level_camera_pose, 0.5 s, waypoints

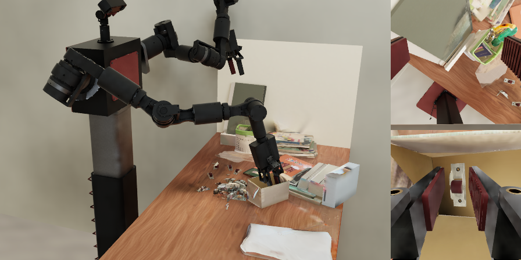R 306 821 1582, 30 95 4, -83 28 -49, 25. L 206 518 2202, 28 96 -8, 34 -17 -93, 86. Camera 860, 0 34 94, 100 0 0
R576705645530595504417528451025 L551629801528596492534483407086

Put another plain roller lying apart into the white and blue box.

R575685648530595503411529465028
